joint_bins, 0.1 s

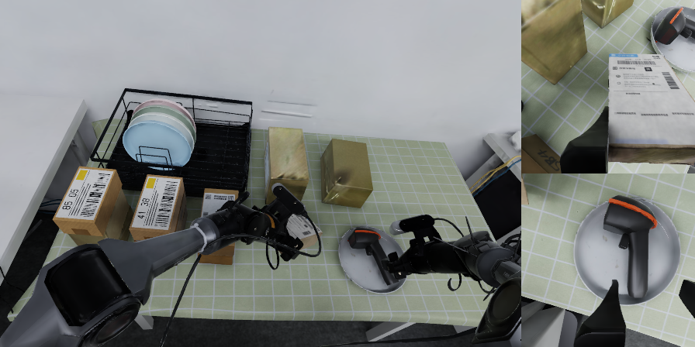R joints -40 87 -35 29 33 -75, 233 -424 103, 33 7 -94, 19 -98 -1, 70. L joints -51 125 -91 -19 24 17, 314 -163 107, 23 -54 -81, -86 -50 9, 76. Camera 0 4 765, 60 -16 -79, -12 -99 11

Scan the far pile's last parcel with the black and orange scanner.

128 128 128 128 128 128 178 128 128 130 132 126 132 92
